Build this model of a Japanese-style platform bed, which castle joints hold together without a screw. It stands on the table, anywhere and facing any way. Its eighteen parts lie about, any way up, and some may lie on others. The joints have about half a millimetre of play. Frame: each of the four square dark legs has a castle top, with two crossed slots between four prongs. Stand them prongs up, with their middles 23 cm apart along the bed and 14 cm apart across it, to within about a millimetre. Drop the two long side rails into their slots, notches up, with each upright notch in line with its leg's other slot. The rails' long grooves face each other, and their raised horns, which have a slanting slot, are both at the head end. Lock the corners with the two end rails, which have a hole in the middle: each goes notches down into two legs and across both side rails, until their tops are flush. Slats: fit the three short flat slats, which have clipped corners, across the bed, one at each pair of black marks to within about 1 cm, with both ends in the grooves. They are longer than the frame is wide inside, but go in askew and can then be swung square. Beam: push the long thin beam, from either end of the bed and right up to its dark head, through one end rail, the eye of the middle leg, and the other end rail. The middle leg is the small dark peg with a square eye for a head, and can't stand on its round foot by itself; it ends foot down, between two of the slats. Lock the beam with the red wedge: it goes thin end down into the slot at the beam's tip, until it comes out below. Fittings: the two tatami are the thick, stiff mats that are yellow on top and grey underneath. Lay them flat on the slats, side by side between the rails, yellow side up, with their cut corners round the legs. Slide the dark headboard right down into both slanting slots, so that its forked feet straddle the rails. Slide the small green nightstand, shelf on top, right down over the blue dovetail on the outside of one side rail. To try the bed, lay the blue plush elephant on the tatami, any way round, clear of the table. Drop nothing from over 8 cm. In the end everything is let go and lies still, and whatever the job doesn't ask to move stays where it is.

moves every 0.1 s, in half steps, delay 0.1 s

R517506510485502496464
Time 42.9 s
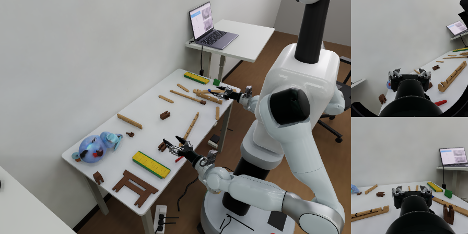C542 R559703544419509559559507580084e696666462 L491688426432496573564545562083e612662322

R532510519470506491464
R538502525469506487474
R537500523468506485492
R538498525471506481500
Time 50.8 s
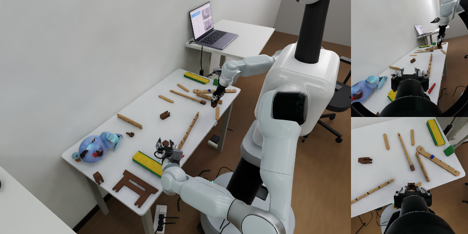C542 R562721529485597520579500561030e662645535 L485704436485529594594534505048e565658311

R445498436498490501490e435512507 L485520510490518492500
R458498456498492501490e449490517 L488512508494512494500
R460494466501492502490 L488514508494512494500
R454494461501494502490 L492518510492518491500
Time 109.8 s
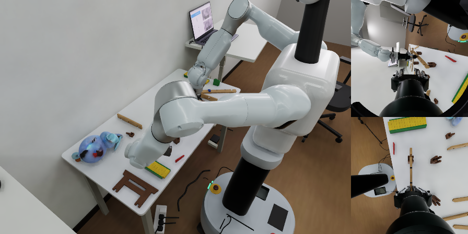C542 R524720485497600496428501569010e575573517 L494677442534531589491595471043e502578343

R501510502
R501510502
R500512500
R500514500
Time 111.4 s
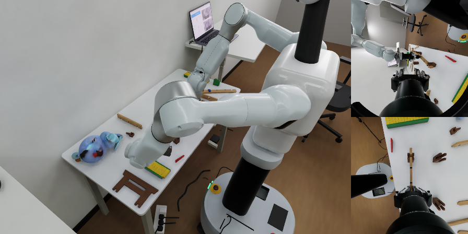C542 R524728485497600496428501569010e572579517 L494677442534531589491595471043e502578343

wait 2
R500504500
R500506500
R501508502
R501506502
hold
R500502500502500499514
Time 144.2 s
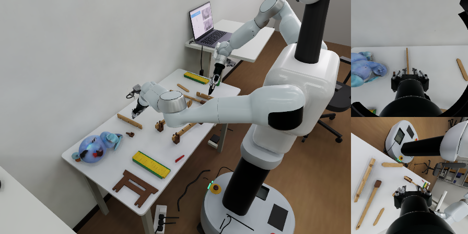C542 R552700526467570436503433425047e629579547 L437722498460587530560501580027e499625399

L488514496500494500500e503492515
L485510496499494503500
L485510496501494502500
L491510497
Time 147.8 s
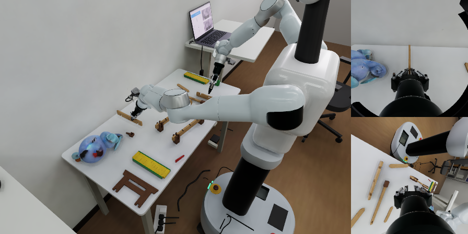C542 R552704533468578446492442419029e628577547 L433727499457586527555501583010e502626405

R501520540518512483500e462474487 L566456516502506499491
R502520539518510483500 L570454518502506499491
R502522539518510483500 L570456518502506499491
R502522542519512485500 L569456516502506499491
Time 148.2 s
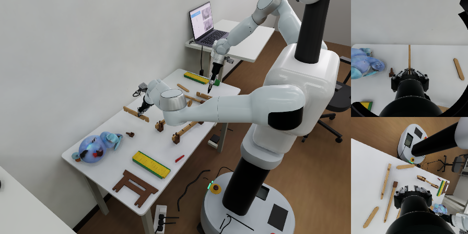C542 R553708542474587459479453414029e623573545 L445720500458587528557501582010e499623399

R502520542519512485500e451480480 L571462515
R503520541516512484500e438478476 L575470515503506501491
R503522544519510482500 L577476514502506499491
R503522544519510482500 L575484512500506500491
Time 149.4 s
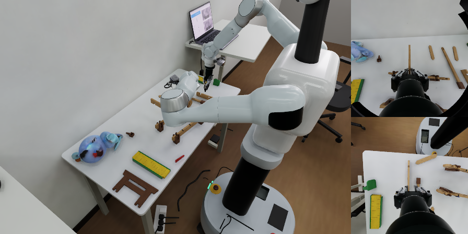C542 R553722567497600497448496414029e597573535 L488711506460586532564501577010e498623397

R505534511504502495500 L582498510499506498491e513526515
R503514501 L584498514
Re491500494 L582496515502506499491
Re491498494 L581496513502506499491
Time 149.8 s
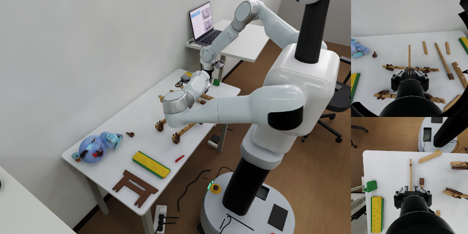C542 R554727569500600500447500415029e593578535 L503710507462586533566501575010e501627401

L579498510500506500491
L582498510500506500491
L582498510500506500491
L576500509
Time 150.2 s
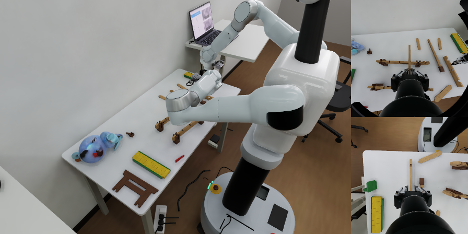C542 R554727569500600500447500415029e593578534 L518710509463586534568501573010e503629406

L566500509500506500491e512492535
L551500507e508484530
L531508506
L521520503
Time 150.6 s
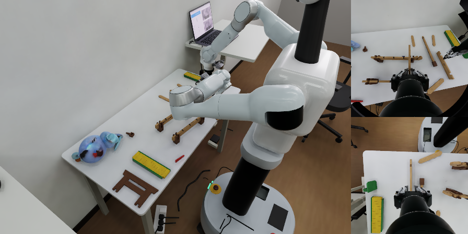C542 R554727569500600500447500415029e593578534 L529710510464586535570501571010e506628412

L514524500
L511520502
L509516503e502492511
L509516503e501488512
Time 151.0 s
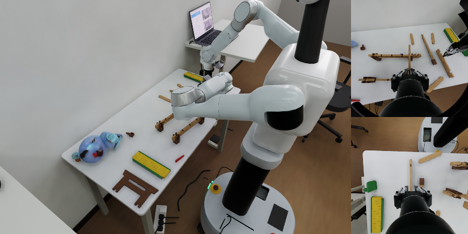C542 R554727569500600500447500415029e593578534 L532714510464586535570501571010e507630413

L505512504
L505512504
L507512503
L506508501
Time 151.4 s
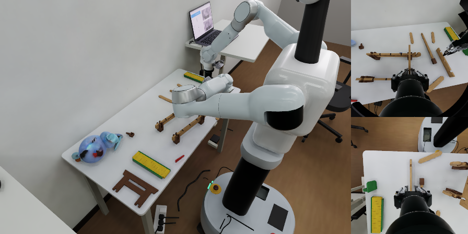C542 R554727569500600500447500415029e593578534 L533716511464586535570501571010e508629415

hold
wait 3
L501502502
L500504500
L500506500
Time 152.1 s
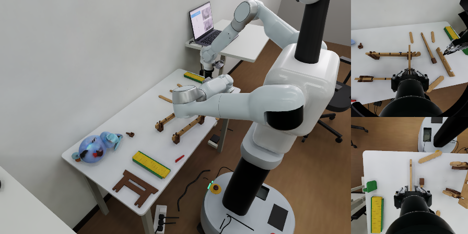C542 R554727569500600500447500415029e593578534 L533717511464586535570501571010e508630415

L500508500
L500508500
L500508500
L500508500
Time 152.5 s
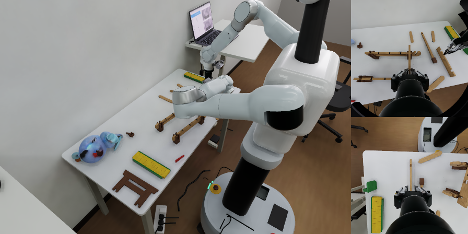C542 R554727569500600500447500415029e593578534 L533718511464586535570501571010e508630415

L500508500
L500510500
L500512500
L500514500
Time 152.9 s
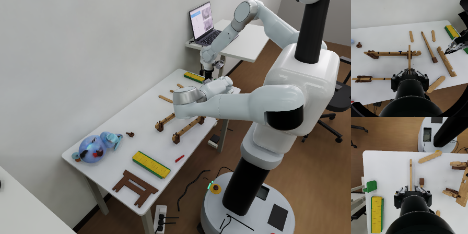C542 R554727569500600500447500415029e593578534 L533720511464586535570501571010e509631415

L502512499
L500514500
L500514500
L500514500
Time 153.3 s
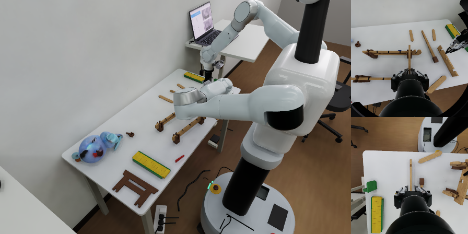C542 R554727569500600500447500415029e593578534 L533723511464586535570501571010e509632416

L500512500
L500514500
L502514499
L502514499
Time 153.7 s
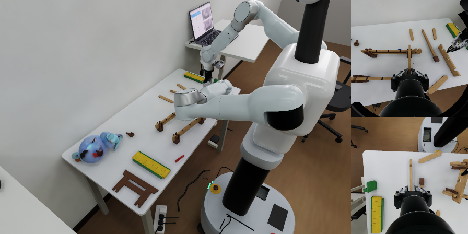C542 R554727569500600500447500415029e593578534 L533725511464586535570501571010e510633416

L500514500
L500512500
L500506500e502514492
L499504498e501512490
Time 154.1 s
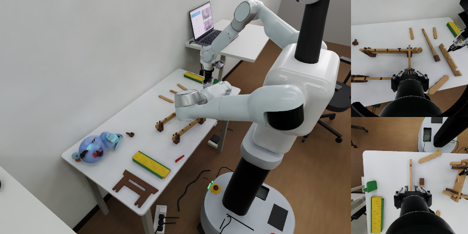C542 R554727569500600500447500415029e593578534 L533727511464586535570501571010e510634416

L501506497
L500500500
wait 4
L500500500500500500514
L500500500500500500513
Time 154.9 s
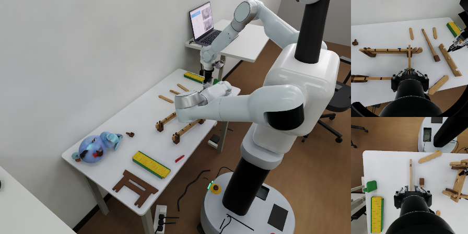C542 R554727569500600500447500415029e593578534 L533727511464586535570501571010e511636415

L500500500500500500510
hold
hold
hold
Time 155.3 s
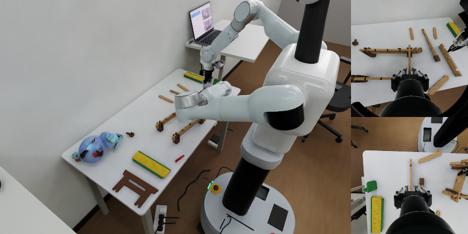C542 R554727569500600500447500415029e592578534 L533727511463586535570501571021e511636415

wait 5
R500516500 L505488497
R499532498 L507474493
R501540497 L507466493
R499538496 L504464492
R499530498 L507466493
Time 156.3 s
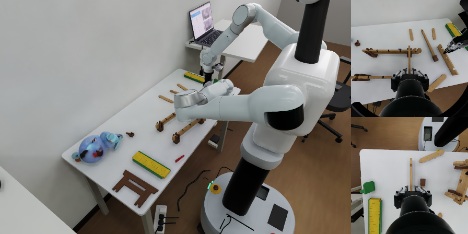C542 R554732569500600500447500415029e591582534 L535723510464586535571501571021e510634415

R499522498 L507466493
R497512499 L504478495
R497504499 L501480497
R496502501 L498480497
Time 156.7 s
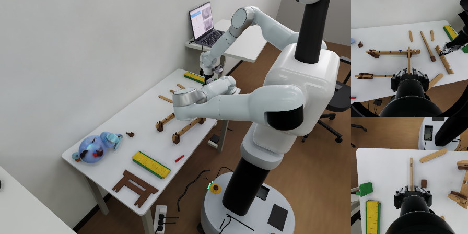C542 R555736569500600500447500415029e590585535 L536718509464586535571501571021e509632415

R496500501 L497478499
L497482499
L497484499e493472507
L497484499e493468507
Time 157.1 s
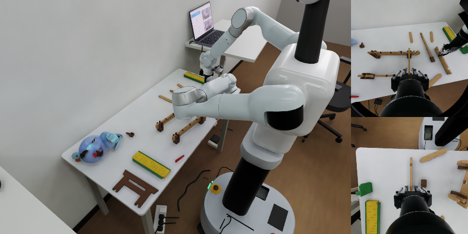C542 R554736569500600500447500415029e590585535 L536714509464586535570501571021e508631415

L497480502
L501486502
R500500500500500500471 L500494500
R500500500500500500471
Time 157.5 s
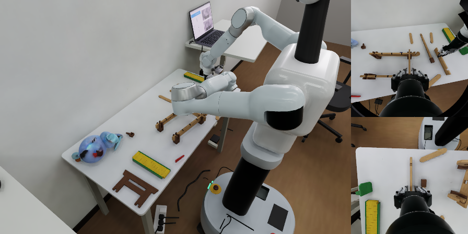C542 R554736569500600500447500415029e590585535 L536712509464586535570501571021e507626416

R500500500500500500482
R500500500500500500491
R500500500500500500491
R500500500500500500491
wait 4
R498472494 L494494492511504491505
R495442489497500502491 L492488484522506478500
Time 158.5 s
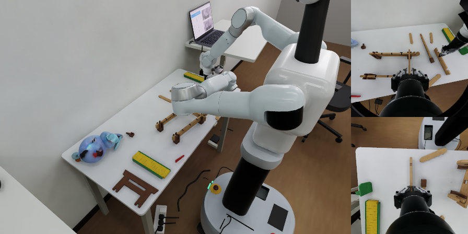C542 R554735568500600500447500415010e591584535 L536711509465586537571499570021e506626414

R494448494 L489492483515504483500
R489462488489502512491 L497490485515506483500
R491468465477502520491 L501486487522508476500
R487464458473504525491 L485486474524506472500
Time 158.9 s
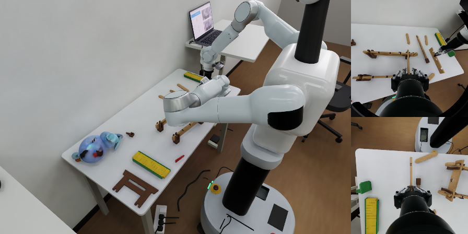C542 R551727564494600493448491415010e595578535 L534709506479584549573480566025e500626398

R483464456472504526491 L492486477526508471500
R482466455472502526491 L492484477524508472500
R483468456472502526491 L489486476524508472500
R482468455471504525491 L487486477524508472500e512518393
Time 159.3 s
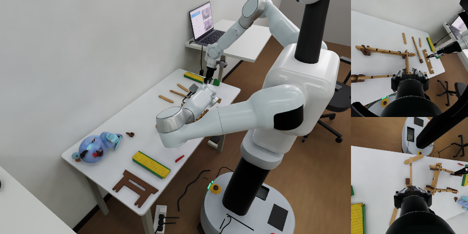C542 R547720554476594474451465420010e605576540 L532705502500576565569453555025e497627374

R482468455472504523491e532508515 L483490475524506472500e517520404
R483470453473502525491e525512512 L483490478524504472500
R488472453472502523491 L479490476524506472500
R490476453471502522491 L480490477524506472500
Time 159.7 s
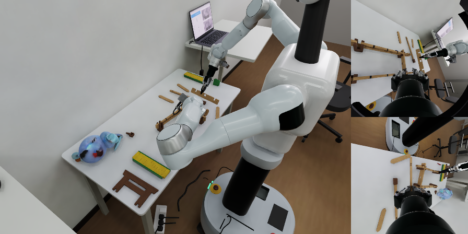C542 R541713544460580456459442430010e611579543 L531701498519561577560431540025e499629356

R483474453471502525491 L476494475523506473500
R482474455473504525491 L479492476523506473500
R486474454472504523491 L476492475523506473500
R487476451471502525491 L477494477523506473500e518528483
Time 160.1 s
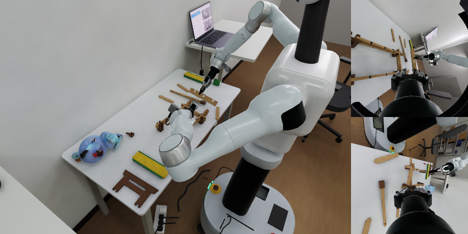C542 R537706533447562442471423444010e616585546 L529697494535540585546414522025e502631348

R485484452472502523491 L477496477523506473500e516532492
R486488454472502523491 L477496480524504472500
R485486452471502525491 L479498483523504473500
R485488452472502523491 L494500502518506476500
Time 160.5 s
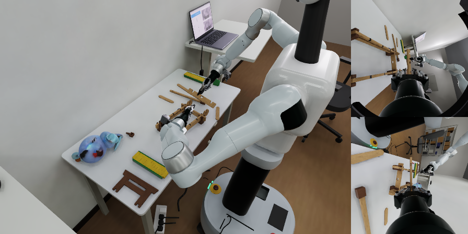C542 R532701523437538432486409461010e617594548 L526694489545516588528404503025e505636347

R485490450471502522491 L505502521514504481500
R492498470482500512491 L507500522508502490500
R493500471486500512491e514550500 L500504507
R487490470484500516491e520552501 L496502501e491488508
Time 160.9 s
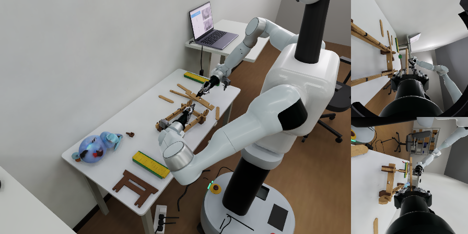C542 R529698515433518428499403476010e616605548 L527694491548504587517402495025e506641352

R490490471481502515491 Le489484509
R500502486490502507491
R497500485492502506491
R493492486491500508491e516532499
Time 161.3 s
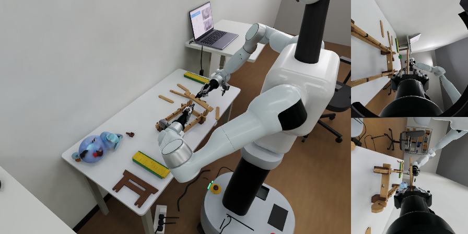C542 R528697511431507427506401485010e618612547 L526694491548503588517402494025e505639353

R495496482491500508491e521538498
R496496491493502507491
R501500490492502506491 Le489484509
R495496489492500506491 Le489484509
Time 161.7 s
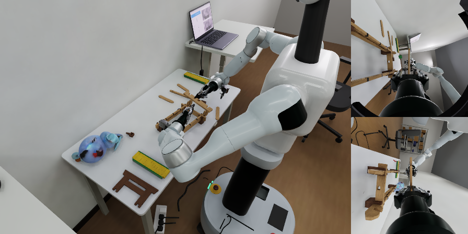C542 R526695508431499428511401491010e620618547 L526694491548504587517402495025e505639353

R494498484492500506491e514532496
R496498491e518524498
hold
R505504504
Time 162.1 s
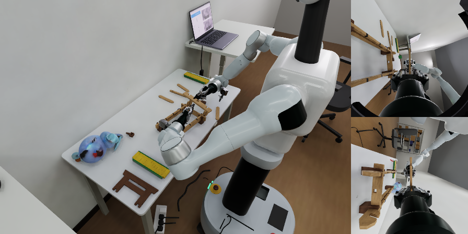C542 R525694505431492428515401496010e621622546 L526694492548503587517402495025e503638354

hold
hold
hold
hold
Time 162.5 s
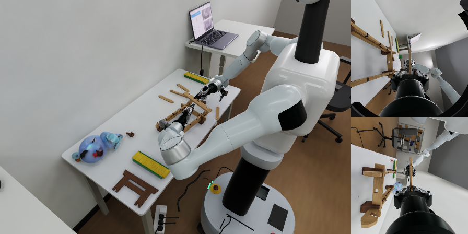C542 R525694506431493428515401495010e622623546 L526694491548503588517402495025e503637355

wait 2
L508498516498500504500
L515498529494500506500
L522492529
L517494522
L512500518
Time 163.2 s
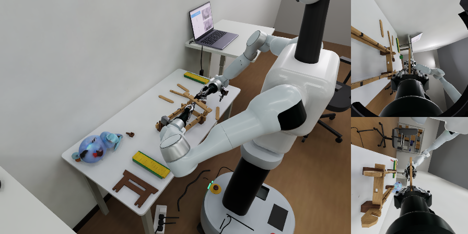C542 R525694506431493428515401495010e622623546 L528694496548507587520402497025e503637356

L509500518
L507502514
L505502511
L505504511
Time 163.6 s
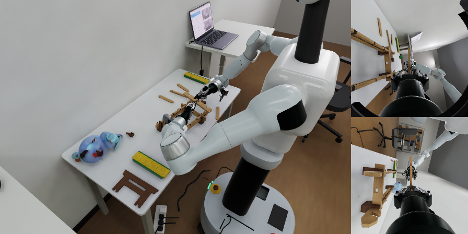C542 R525694506431493428515401495010e622623546 L531694499548507587520402497025e503638359

L505504511
L507502510
L503502505
hold
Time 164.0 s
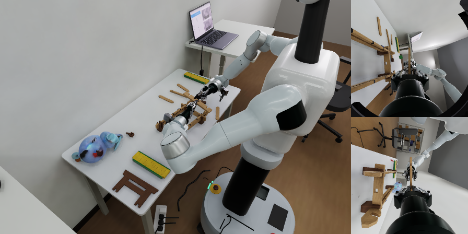C542 R525694506431493428515401495010e622623546 L532694501548507587520402497025e503639361

L500500500498498501474e497492502
L500500500498498501474e497492502
L503500498500500500484
L502500499500500500490
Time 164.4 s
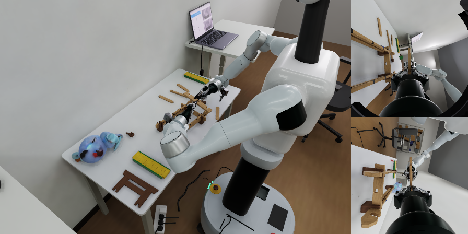C542 R525694506431493428515401495010e622623546 L531694501547507588520402497010e502638361

L502500499500500500490
L500500500500500500490
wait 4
R498500501500500500515
R498500501500500500515
R498500501500500500513
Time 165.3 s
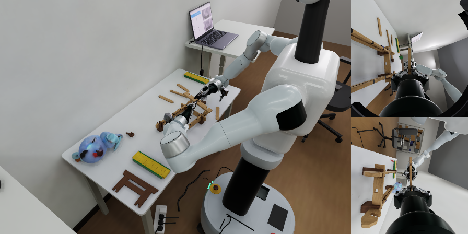C542 R525694506431493428515401495015e622623546 L532694501547507588520402497010e502638361

hold
hold
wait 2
R511500509
R521502520
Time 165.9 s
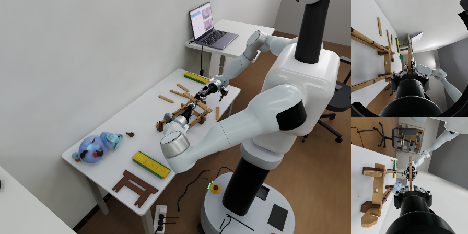C542 R525694506431493428515401496024e622623546 L532694501548507588520402497010e502638361

R518506519
R518508519e533512502
R518504517e537516502
R517502525
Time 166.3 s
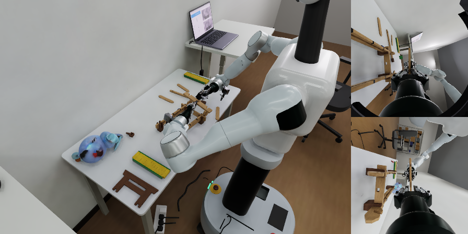C542 R528694508432493427515401496024e624624546 L532694501547507588520402497010e502638361

R516504520
R513502515
R512504514e523510499
R513504513e526512499
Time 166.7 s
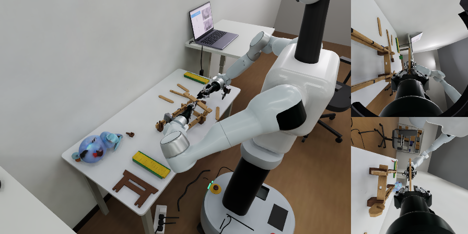C542 R531694511432493427515401496024e628625546 L532694501547507588520402497010e502638361

R511504517
R509504511
R503500505
hold
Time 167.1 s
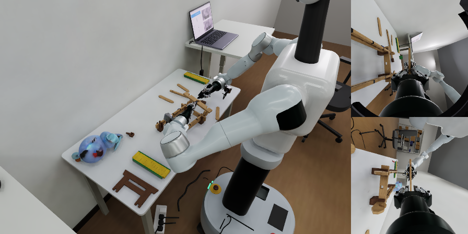C542 R532695513431493428515401496024e630626546 L532694501547507588520402497010e502638361

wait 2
R511502512 L483508490487500509491
R521502520 L467514479473500518491
R517504518 L455508472470500523491
R508506509 L459506475470500523491
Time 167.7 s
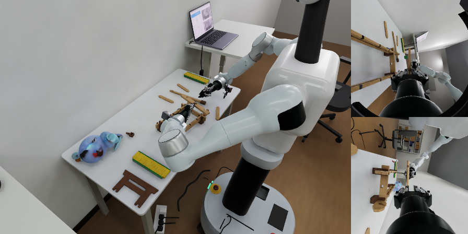C542 R534695515431492428516401496024e631627546 L527697499546522586528404510010e500633358

R504504502e515512497 L462508472470500523491
R503504501e518514498 L462506472470500523491
R501502504 L462508472471500525491
R502504503 L462508475471500525491
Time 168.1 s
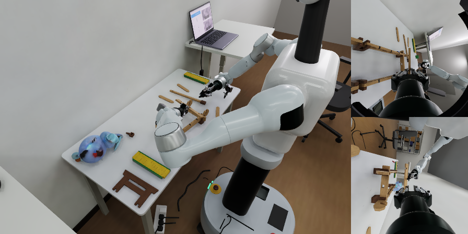C542 R535695516431493428515401496024e633628546 L519700494540545580541413529010e498623355

L461510474471500525491
L461508474471500525491
L463510474471498525491e487446521
Re515510497 L466508477472500526491e486446529
